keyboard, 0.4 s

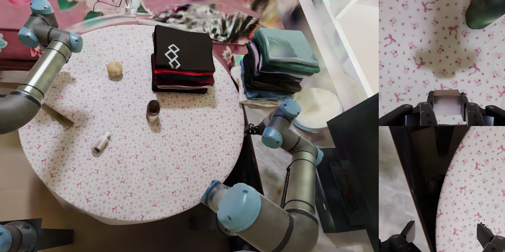R 541 971 422, 0 100 0, -98 0 21, 87. L -444 1063 819, 0 100 -1, -98 0 19, 38. Camera 1128, 19 89 42, 98 -21 0

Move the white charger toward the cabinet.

L> x37
